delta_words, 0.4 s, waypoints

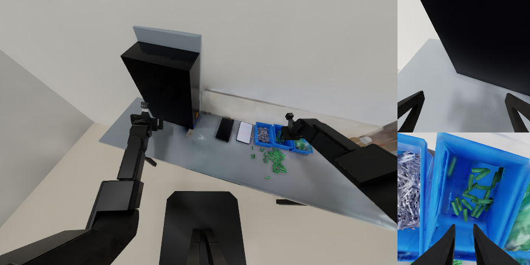R 483 600 316, 7 99 15, 100 -7 -3, 22. L -259 509 390, -13 53 84, 98 18 4, 99. Base. Camera 655, 0 86 51, 100 0 0

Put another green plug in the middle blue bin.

R left 70 up 28 near 27 tipaway 7 cw 3 tipright 1 open 1 L close 1
